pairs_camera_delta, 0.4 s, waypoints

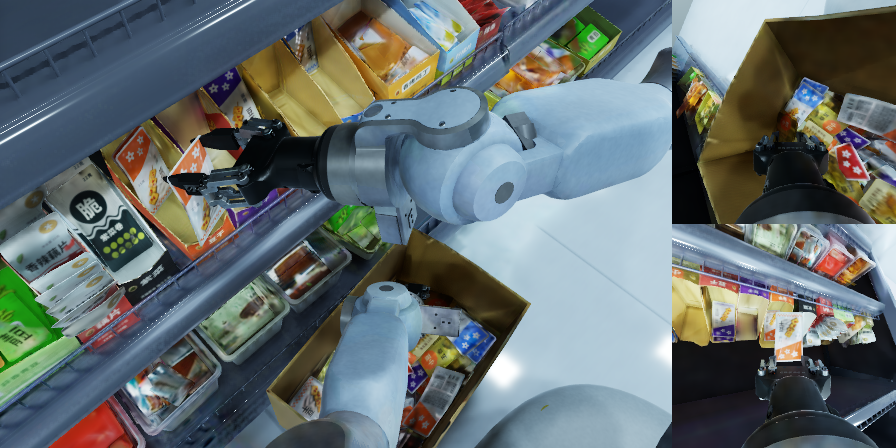R -160 -67 573, -89 -7 45, -34 75 -56, 57. L 163 155 999, 32 8 94, -10 99 -5, 41. Camera 1179, 0 -53 -85

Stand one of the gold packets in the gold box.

R: position x=-1 y=-3 z=+2 rotation rx=-0.1 ry=+0.0 rz=+0.1 grip=-6 | L: position x=+0 y=+0 z=+0 rotation rx=+0.1 ry=+0.2 rz=+0.0 grip=-1
